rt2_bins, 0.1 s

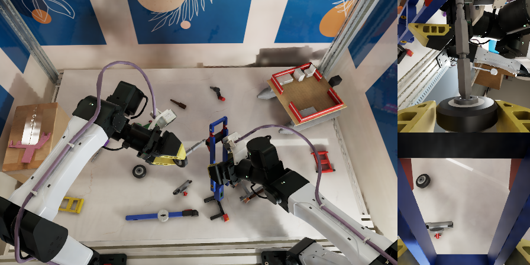R 269 -78 151, 46 66 -59, 61 -72 -33, 64. L 228 34 290, -30 -84 -45, -12 -43 89, 47. Camera -37 -10 905, 48 -1 -88, -2 -100 0

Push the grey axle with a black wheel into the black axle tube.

0 128 128 129 128 128 128 193 128 128 128 128 128 128 244
